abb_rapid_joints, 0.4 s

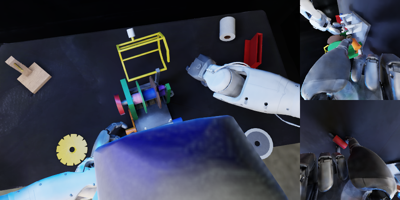R joints 75 -50 -15 94 -130 18 -16, 461 -204 15, 19 -32 -93, -90 -44 -4, 33, tips -48 -73 202, -46 -115 201, -26 -75 100, -5 -78 94, 13 -85 83. L joints 44 -67 -14 125 -43 -58 -2, 267 102 57, 30 -84 -45, 62 53 -58, 38, tips -46 73 197, -45 119 198, -25 76 99, -4 79 94, 15 84 84. Camera 175 37 814, 25 -3 -97, -13 -99 0
T_ROB_R: MoveAbsJ [75.3,-49.8,-14.7,94.4,-129.7,17.7,-16.2], vmax, fine, tool0;
T_ROB_R: g_MoveTo 32.9;
T_ROB_R: Set_thumb [-48.2,-73.0,201.7];
T_ROB_R: Set_index [-45.8,-115.3,201.3];
T_ROB_R: Set_middle [-25.7,-75.4,100.1];
T_ROB_R: Set_ring [-4.7,-78.0,93.7];
T_ROB_R: Set_little [13.4,-84.8,83.3];
T_ROB_L: MoveAbsJ [44.0,-66.9,-14.0,124.6,-42.7,-58.2,-2.1], vmax, fine, tool0;
T_ROB_L: g_MoveTo 37.8;
T_ROB_L: Set_thumb [-45.5,72.9,197.4];
T_ROB_L: Set_index [-45.1,119.4,198.3];
T_ROB_L: Set_middle [-24.6,76.4,99.2];
T_ROB_L: Set_ring [-4.3,78.5,94.1];
T_ROB_L: Set_little [14.8,84.1,84.0];

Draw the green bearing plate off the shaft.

T_ROB_R: MoveAbsJ [76.6,-53.5,-11.8,100.3,-124.6,18.1,-14.9], vmax, fine, tool0;
T_ROB_R: g_MoveTo 36.1;
T_ROB_R: Set_thumb [-47.9,-73.7,201.5];
T_ROB_R: Set_index [-45.6,-114.7,201.2];
T_ROB_L: MoveAbsJ [44.0,-77.6,-12.2,128.3,-38.7,-50.4,2.8], vmax, fine, tool0;
T_ROB_L: g_MoveTo 45.3;
T_ROB_L: Set_thumb [-46.6,70.7,197.9];
T_ROB_L: Set_index [-46.2,122.4,198.9];
